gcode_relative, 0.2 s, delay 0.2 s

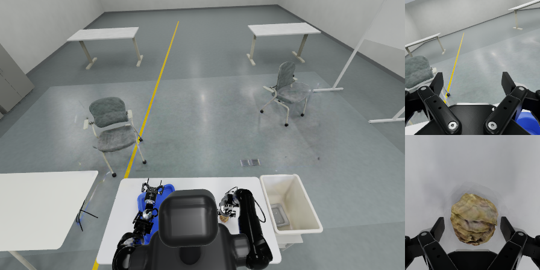R 312 -195 27, 5 2 -100, -16 -99 -2, 87. L 534 291 195, 100 -7 -2, -7 -95 -30, 87. Camera -124 -52 1338, 69 -1 -73, -4 -100 -2

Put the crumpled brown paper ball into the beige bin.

T1 G91 G1 X0.1 Y-0.5 Z0.0 A0.1 B0.0 C0.1 S78.1
